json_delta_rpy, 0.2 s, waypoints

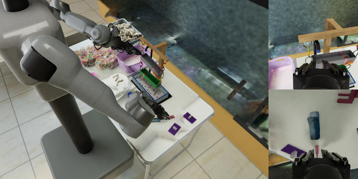R 514 -307 14, 60 -31 -74, 48 88 1, 25. L 517 31 305, 77 -20 -61, -25 -97 0, 21. Camera -15 -706 1059, 35 53 -77, 83 -55 0

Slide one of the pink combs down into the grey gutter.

{"right": {"position": {"x": -2.2, "y": -0.1, "z": -4.0}, "rotation": {"roll": -0.2, "pitch": 0.6, "yaw": -0.2}, "grip": 0.00}, "left": {"position": {"x": 0.3, "y": 0.1, "z": -0.2}, "rotation": {"roll": 0.2, "pitch": 0.7, "yaw": 0.2}, "grip": 0.22}}
